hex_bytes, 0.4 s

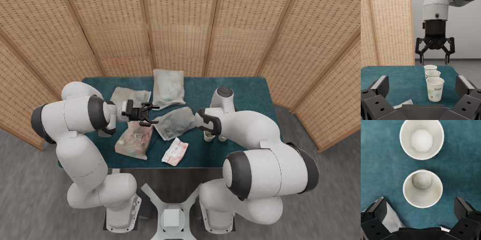R 193 987 497, -1 100 0, 1 0 -100, 85. L -113 931 545, 100 0 1, 1 0 -100, 85. Camera 1141, 1 88 48, 100 -1 0

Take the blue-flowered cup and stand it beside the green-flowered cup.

7F98077DE8057F47FB000800800800800800800000
